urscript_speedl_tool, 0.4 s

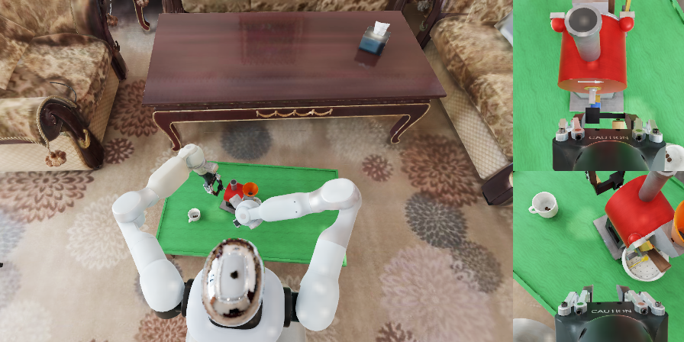R -42 1279 477, -13 96 25, 79 -5 61, 39. L -165 1320 657, 31 95 -10, -39 2 -92, 61. Camera 1651, 2 86 51, 100 -2 0

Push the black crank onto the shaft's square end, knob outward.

speedl(in_tool([0.000, 0.000, 0.000, 0.00, 0.00, 0.00]), a=5) # right
rq_move(155) # right
speedl(in_tool([0.005, 0.000, 0.003, 0.05, 0.03, 0.00]), a=5) # left
rq_move(204) # left
